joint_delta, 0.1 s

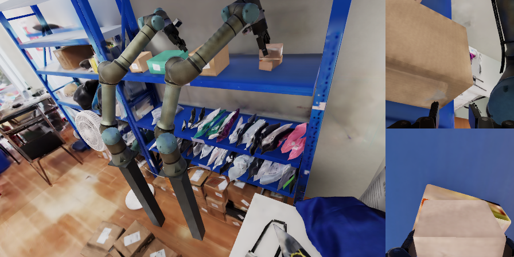R joints 39 -64 34 -74 -104 44, 481 -700 84, -4 -33 -94, 99 -11 -1, 88. L joints 54 -66 36 -60 -142 -128, 444 -212 153, -48 -63 -61, -85 16 50, 37. Camera -687 -790 470, 70 40 -59, 36 -91 -19

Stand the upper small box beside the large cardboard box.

R499496507492499499460 L500500500500500500499
